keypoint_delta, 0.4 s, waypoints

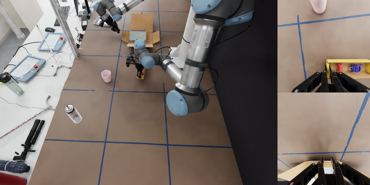R -211 965 1433, 57 82 -3, 6 0 100, 30. L 5 966 829, 0 100 0, 16 0 99, 10. Camera 1020, 0 82 57, 100 1 0

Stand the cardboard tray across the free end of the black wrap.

R500500500500500496500500505 L501483499498500491501500509
